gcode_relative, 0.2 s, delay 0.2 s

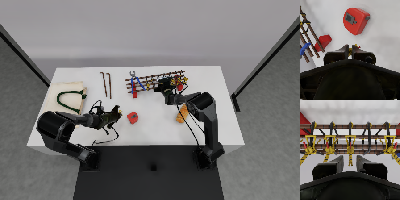R 471 -94 147, 86 16 -49, -19 98 0, 24. L 252 178 119, 52 -34 -78, -68 39 -63, 6. Camera -161 3 1003, 51 -1 -86, -1 -100 1

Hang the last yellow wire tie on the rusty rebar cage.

T1 G91 G1 X-7.4 Y-2.9 Z5.0 A0.0 B0.0 C0.0 S25.3
T2 G91 G1 X10.2 Y-10.5 Z11.3 A-0.1 B-0.7 C-0.7 S0.2
